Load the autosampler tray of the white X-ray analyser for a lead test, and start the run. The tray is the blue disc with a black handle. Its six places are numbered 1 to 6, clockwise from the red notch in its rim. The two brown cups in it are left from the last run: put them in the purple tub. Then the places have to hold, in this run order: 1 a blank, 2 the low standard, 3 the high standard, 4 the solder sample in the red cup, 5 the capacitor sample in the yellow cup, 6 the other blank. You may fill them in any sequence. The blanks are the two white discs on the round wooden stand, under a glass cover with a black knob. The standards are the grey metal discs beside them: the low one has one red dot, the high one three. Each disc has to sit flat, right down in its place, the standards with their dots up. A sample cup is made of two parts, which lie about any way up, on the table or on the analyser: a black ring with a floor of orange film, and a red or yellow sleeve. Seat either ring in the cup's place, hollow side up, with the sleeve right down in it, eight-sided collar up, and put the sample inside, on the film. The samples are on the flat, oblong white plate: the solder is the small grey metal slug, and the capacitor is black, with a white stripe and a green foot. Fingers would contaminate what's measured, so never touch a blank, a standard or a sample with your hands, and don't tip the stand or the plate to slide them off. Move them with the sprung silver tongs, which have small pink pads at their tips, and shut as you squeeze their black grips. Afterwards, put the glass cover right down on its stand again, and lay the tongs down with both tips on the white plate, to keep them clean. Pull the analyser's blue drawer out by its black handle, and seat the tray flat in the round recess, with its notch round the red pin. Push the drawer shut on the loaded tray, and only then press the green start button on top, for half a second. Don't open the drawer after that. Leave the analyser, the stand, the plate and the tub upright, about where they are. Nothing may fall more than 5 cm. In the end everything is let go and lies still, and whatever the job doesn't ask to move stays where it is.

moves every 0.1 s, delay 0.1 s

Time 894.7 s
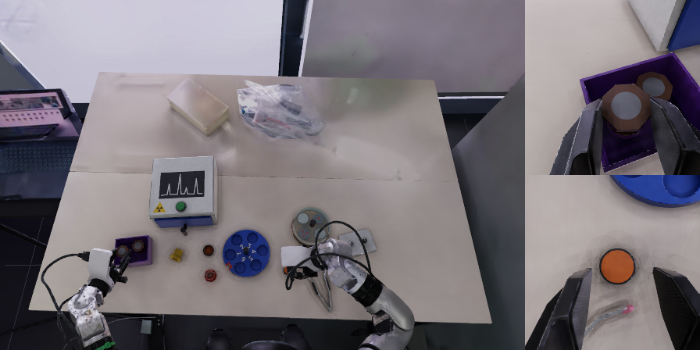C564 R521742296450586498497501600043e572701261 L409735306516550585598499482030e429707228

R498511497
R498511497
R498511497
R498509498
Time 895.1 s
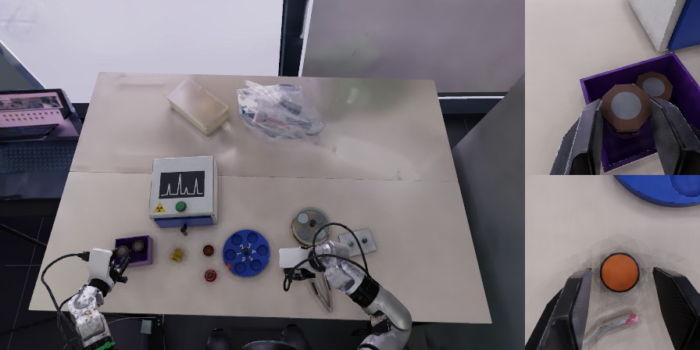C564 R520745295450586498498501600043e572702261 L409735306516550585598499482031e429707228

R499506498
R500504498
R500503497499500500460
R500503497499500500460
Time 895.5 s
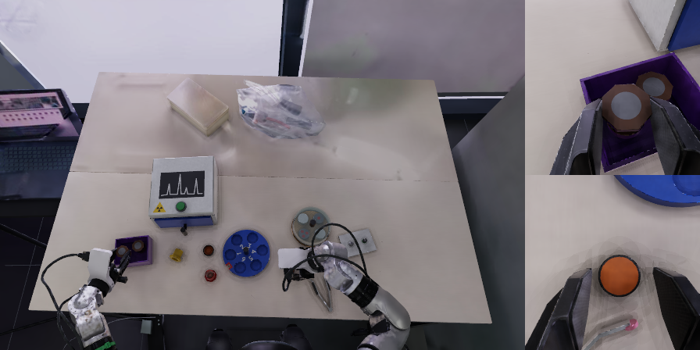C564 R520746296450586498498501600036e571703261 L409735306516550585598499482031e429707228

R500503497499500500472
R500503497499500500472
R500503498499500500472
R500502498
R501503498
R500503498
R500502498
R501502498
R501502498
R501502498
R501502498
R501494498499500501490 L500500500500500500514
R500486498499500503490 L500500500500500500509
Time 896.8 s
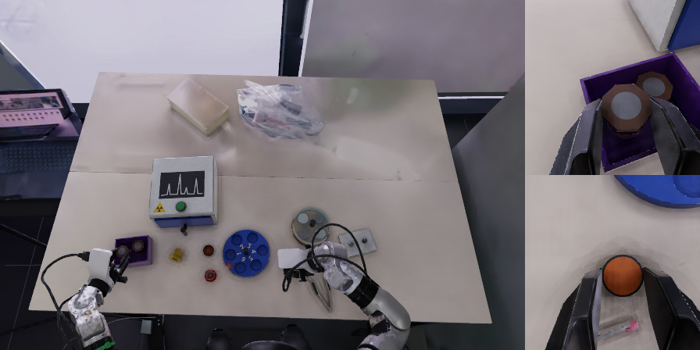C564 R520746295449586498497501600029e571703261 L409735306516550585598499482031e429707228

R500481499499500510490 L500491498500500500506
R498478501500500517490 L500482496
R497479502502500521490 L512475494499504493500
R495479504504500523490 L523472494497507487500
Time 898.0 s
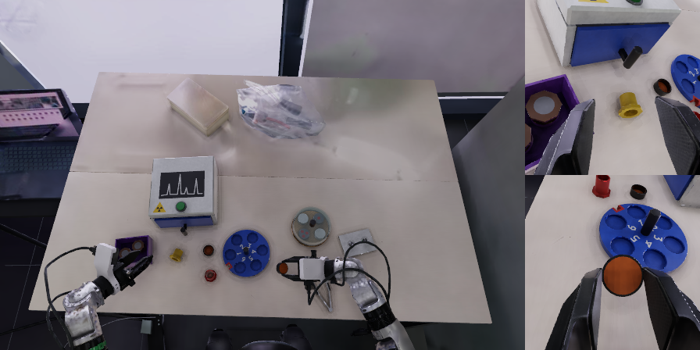C564 R514731293410542512503479598029e575712244 L430723301553547571584459464042e425700229

R488476498519500516490 L539497493493512479500
R487477497519500516490 L538497493493512479500
R488477497519501516490 L538497493493512479500
R489479496519501515490 L538497493493512479500
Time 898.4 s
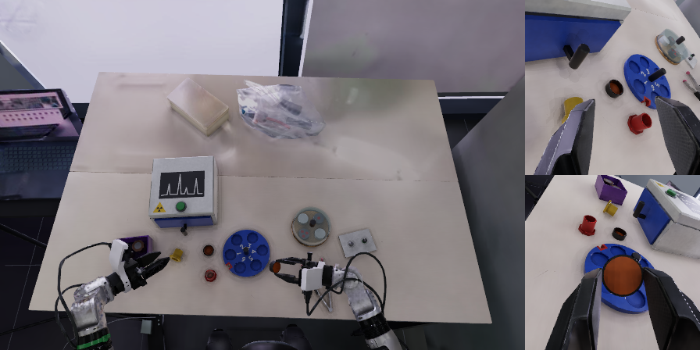C564 R509724293404521520510460591029e571717239 L443721299571538559567440457042e426701232

R488479495519501515490 L538497492492512479500
R488480495519501515490 L538497492492511479500
R489480494518501515490 L538497493492511479500
R489480493518501514490 L539496493493512478500
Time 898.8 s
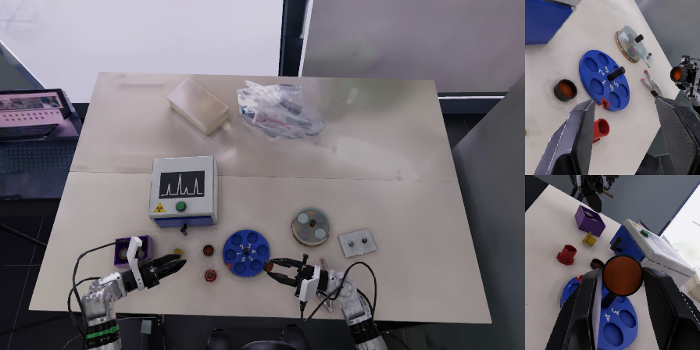C564 R505718292403498525521444580029e566722237 L455720297585525546547424455042e427703236

R489481493518501514490 L538495493493512479500
R488481493518501514490 L538495492493512479500
R492488494512500509490 L538495492492512479500
R496493495507499504490 L538494492493513479500
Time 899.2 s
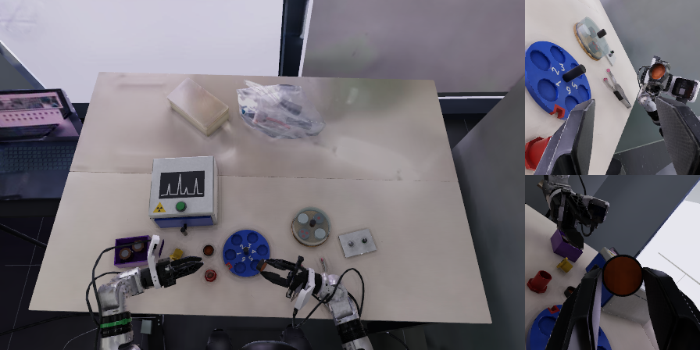C564 R501712291406478525533434567029e560725237 L467719295594508533522412457042e430708240

R499497497503499502490 L537494492493513479500
R499496498 L537493492493513479500
R498496498 L537493493493512480500
R498496497 L534493493493511481500
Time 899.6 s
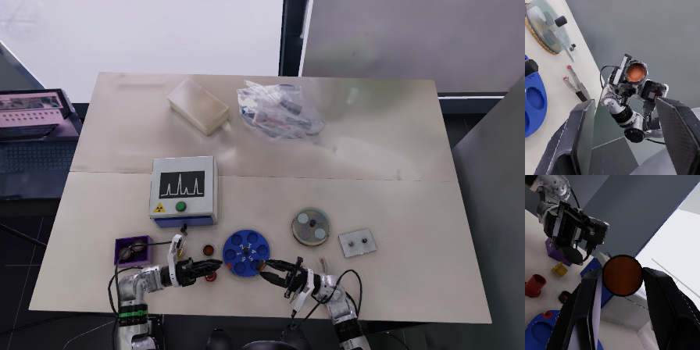C564 R501711290406475524535432565029e558725237 L479717293597488520497407463042e435712244

R498496497 L526494494495509485500
R498498498 L522493495496508489500
L520493496498506491500
L519493497498505492500
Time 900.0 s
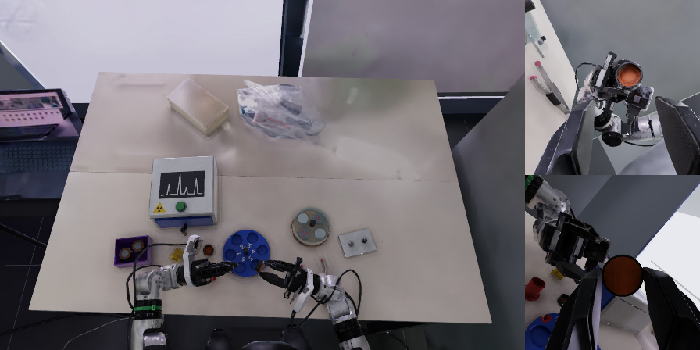C564 R501711290406474523535431564029e558725237 L487716291596476514481407469042e440716247

L516494497498505493500e504501505
L515493497499505494500e502500505
L514494498499504494500
L513494498499504494500
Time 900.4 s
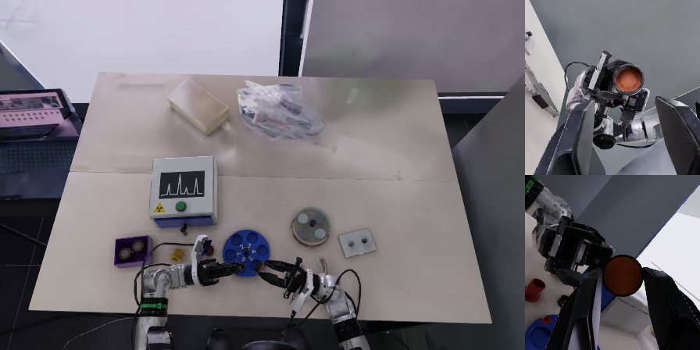C564 R501711290406474523535432564029e558725237 L492715291595471511475407472042e441717248

L514494498499504494500
L512494498499503495500
L509494498499503496500
L506495497500503496500
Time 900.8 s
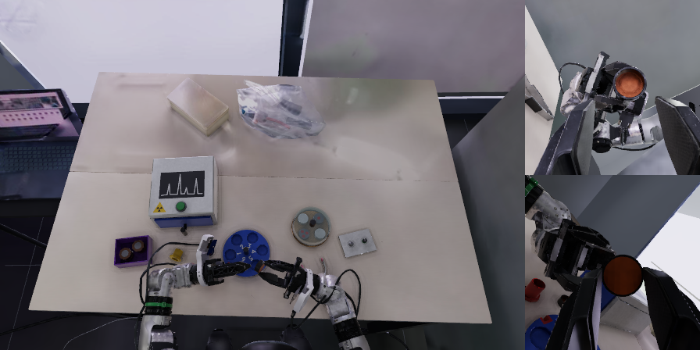C564 R501711290406474523535432564029e558725237 L494715291594469510472408473042e443718249

L505495497500503497500
L505495498500502497500
L505496498500502497500
L504496498500502498500
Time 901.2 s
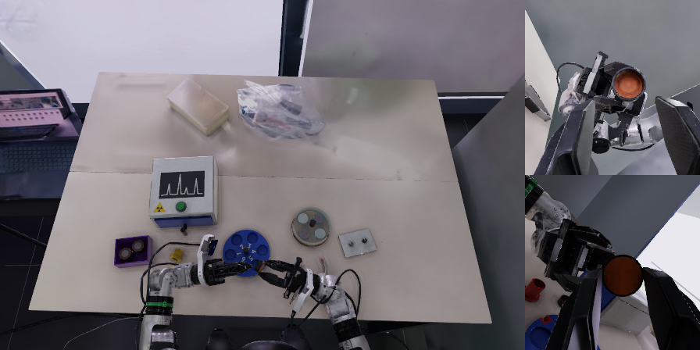C564 R501711290406474523535432564029e558725237 L495714291594468509471408474042e443718249

L503497498
L502498499
hold
hold
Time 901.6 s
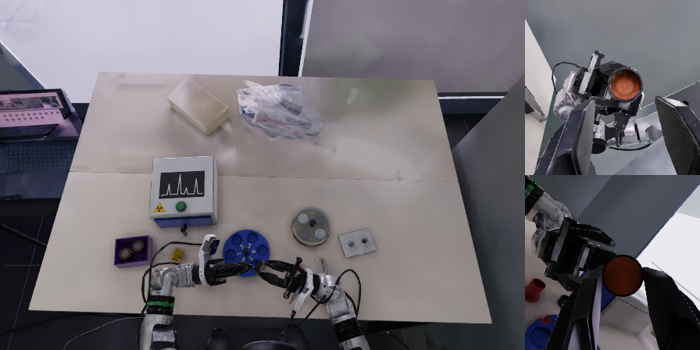C564 R501711290406474523535432564029e558725237 L495713290594466508469408474042e443718249

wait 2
L505497500
L510496501
L511493501500501499500
L508494502
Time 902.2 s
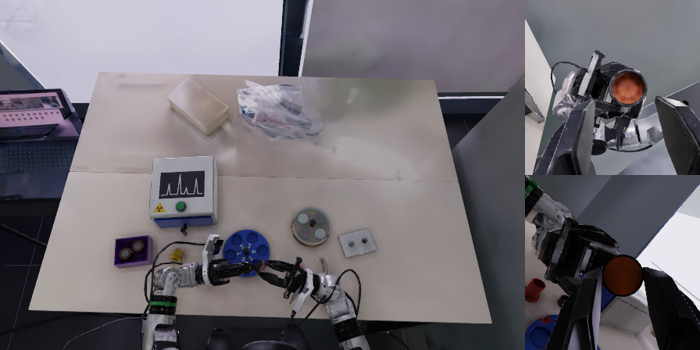C564 R501711290406474523535432564029e558725237 L498713290594466507469408475042e445719249

L507495501
L506495501
L507495501
L507495501
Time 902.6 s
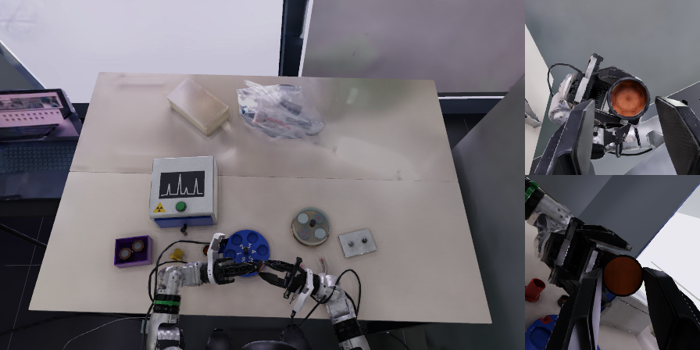C564 R501711290406474523535432564029e558725237 L501712290594466507469408475042e446719250

L504496501e497498501
L501497501e495497500
hold
L501500500500500499460
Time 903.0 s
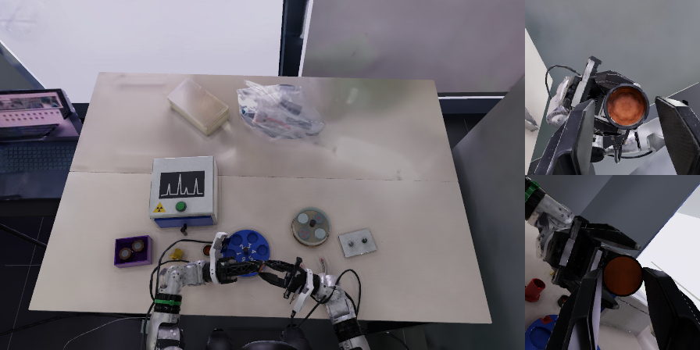C564 R501711290406474523535432564029e558725237 L502711291594466507469408475042e446719250

L500500500500500500460
L499500501501499500472
L499500501500499500472
L499500500500500500472
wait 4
R500500500500500499515
R501499500500500499515
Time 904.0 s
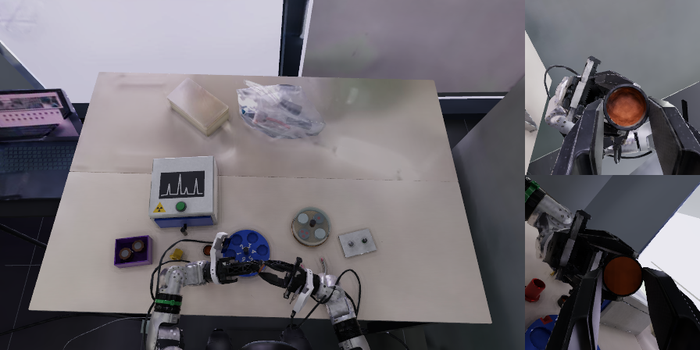C564 R501711290406474523535432564029e558725237 L503710291594466507468409475029e446719250

R501500500500500500512
hold
hold
hold
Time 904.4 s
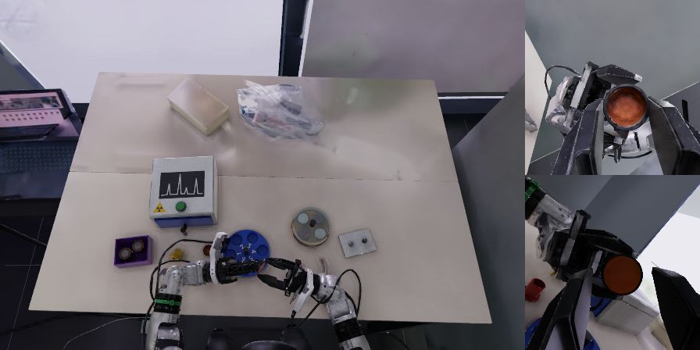C564 R501711290406474523535432564042e558725237 L502710291594466507468409475029e446719250

hold
R509502498
R518505496499500499500
R524510498492503497500 L497503501502499502490
R525513500486506496500 L494506501503499504490
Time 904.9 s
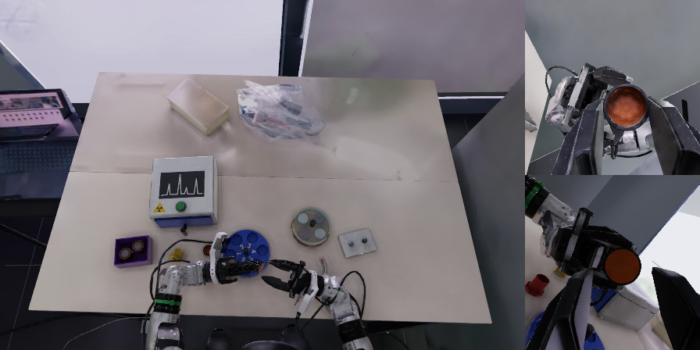C564 R505712289406476524534432565042e561724235 L502710290594466507468409475029e446719250

R521514502482507495500 L494511502507499510490
R518513504481508495500 L497514502510499514490
R516512506481508495500 L500515502513499517490
R515513506480508494500 L501514503514499517490
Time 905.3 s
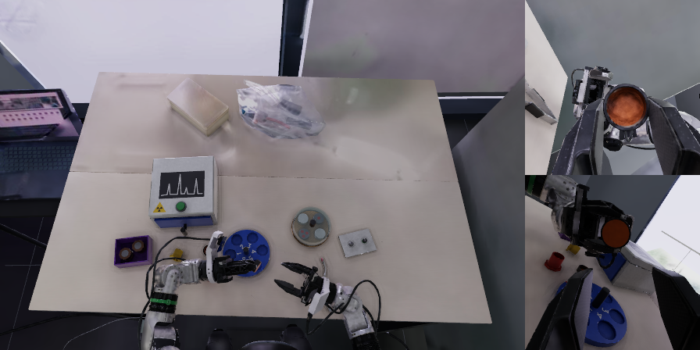C564 R512718289407488535536446576042e567722228 L500714291597475506479408467029e443717251

R515513506480508494500 L501514504515499518490
R514514506480509494500 L501515504515499519490
R514513506480509494500 L501516504515498519490
R514514506480509493500 L501515505515498519490
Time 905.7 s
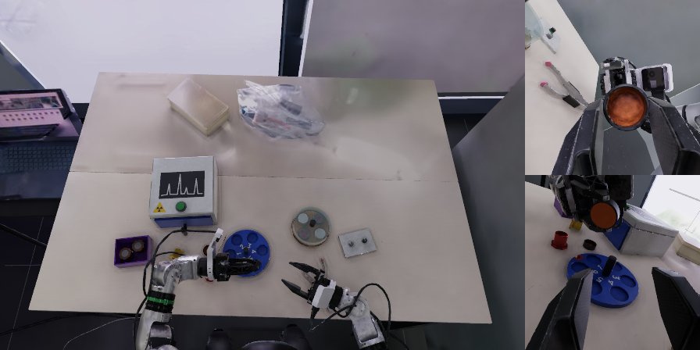C564 R517723290411504545540463584042e571718224 L501718292600494504497412452029e441715251

R514514505480508493500 L500514505515498519490
R514514505480509494500 L500515505514498519490
R514515505480509494500 L500514506515498519490
R514515505479509493500 L500514506515498519490
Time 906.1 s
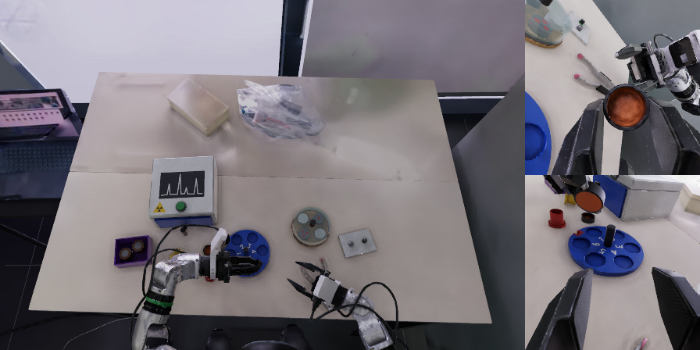C564 R521728291416522550546482587042e575714223 L501723293599514506515423438029e440714251

R515515505479509493500 L499514506515498519490
R515515505480509493500 L499514506515498519490
R511510503487506495500 L499514507515498519490
R507505502494503497500 L499513507515498519490
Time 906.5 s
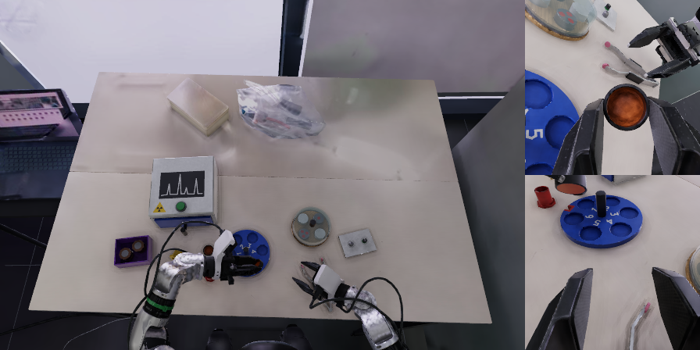C564 R525733292422539549553499585042e578711226 L501728295594533512531439427029e439713251

R505501502 L499513508516498519490
R505500502 L498513507516498519490
R505500502 L498514507515498519490
R505500503 L498514507515498519490
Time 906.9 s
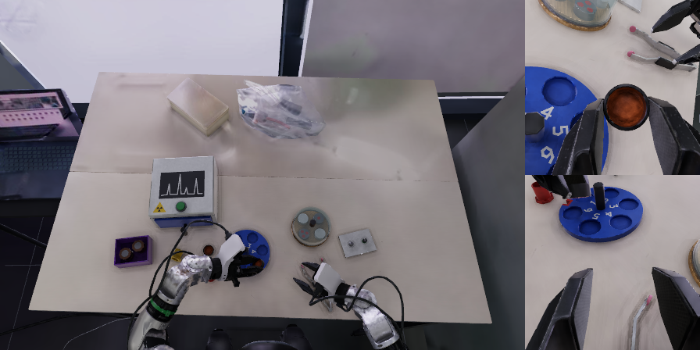C564 R525734292423541549554502584042e579711226 L501732296585549520542460419029e439712251

R503500502 L497514508515498519490
R502500501 L497513507515498518490
R502501501 L497509506511498513490
L497507505508499509490
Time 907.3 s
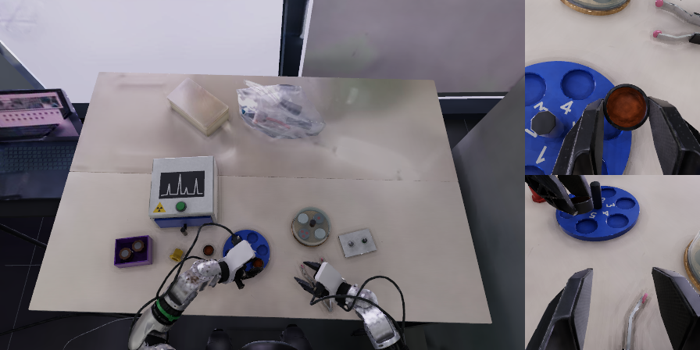C564 R526734293424542549555501584042e579710226 L501737297574561530549482415029e439712252

L497507505507499507490
L497507505507499508490
L497507505508498508490
L497507504507498507490
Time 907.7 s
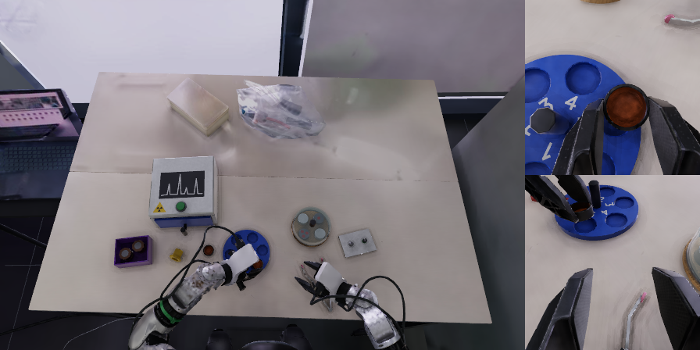C564 R526734293424542550555501583042e579710226 L501740298568565534550492414029e439713252

L498504504505499505490
L499501504503499502490
L499500504503499501490
L499499504503499501490
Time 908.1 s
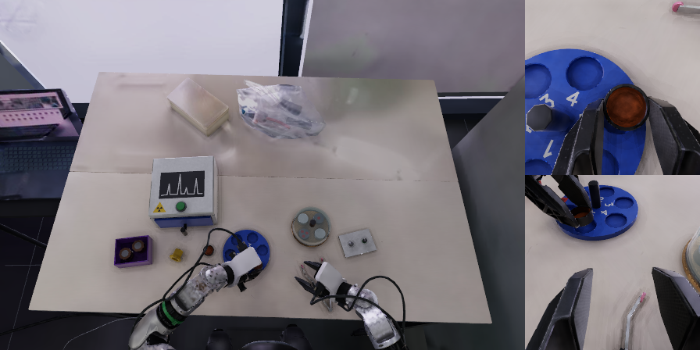C564 R526734293424542550555501583042e579710226 L500742298565567536551497414029e439713252

L499499504
L499498504
L499499503
L499499502
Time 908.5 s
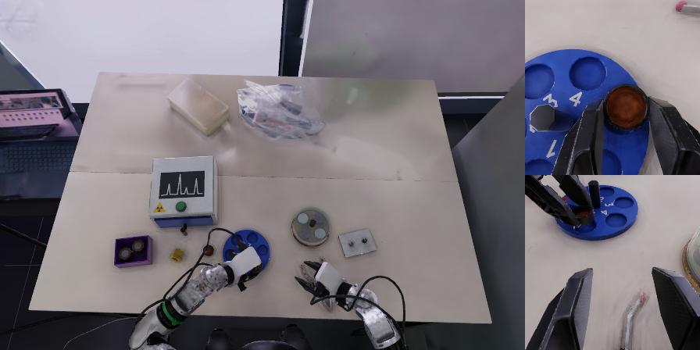C564 R526734293424542550555501583042e579710226 L500742298564567537551499414029e439713252

hold
hold
hold
L499503500
L499506500
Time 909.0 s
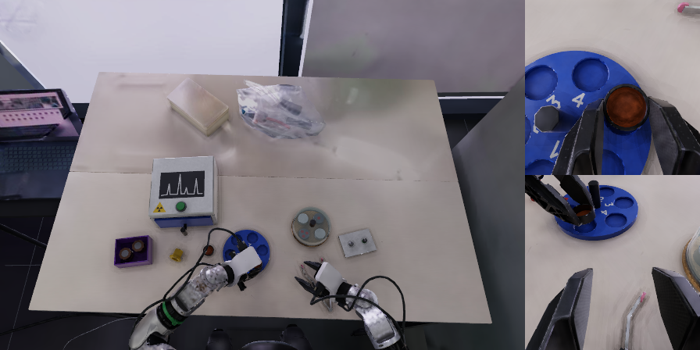C564 R526734293424542550555501583042e579710226 L500741299564566538552500414029e439713252

L499507500
L497508499
L496508497
L496507498
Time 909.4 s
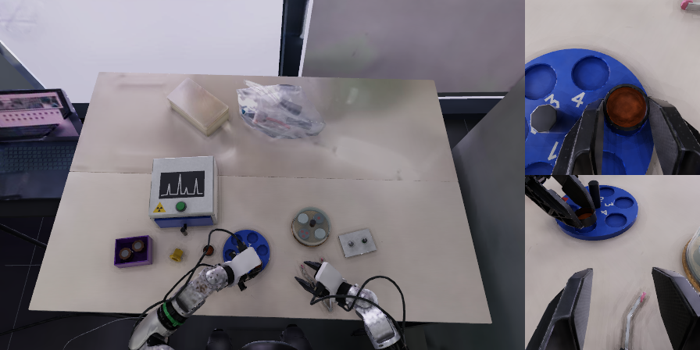C564 R526734293424542550555501583042e579710226 L500743299565566539552500414029e439713251

L497504499
L498503500
L498503499
L498502499
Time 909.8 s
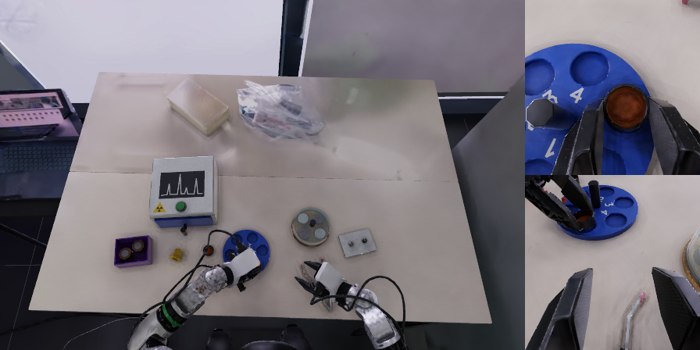C564 R526734293424542550555501583042e579710226 L499744299565565539552500414029e439713250

L498502499
L499502499
L499502499
hold
